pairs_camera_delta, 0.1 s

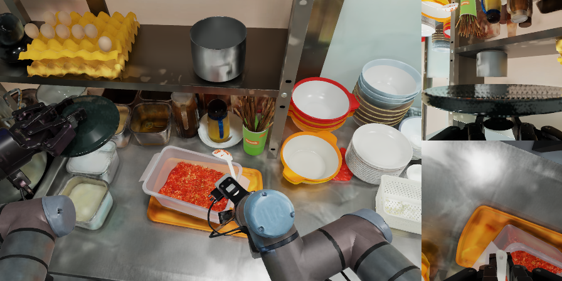R 79 188 779, -6 23 97, -98 17 -10, 14. L -271 -63 592, 64 -59 48, -76 -49 42, 38. Camera 957, -5 -60 -80

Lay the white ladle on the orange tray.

R: position x=+21 y=-3 z=-6 rotation rx=+0.3 ry=+3.0 rz=+4.7 grip=-14 | L: position x=+0 y=+0 z=+0 grip=-38
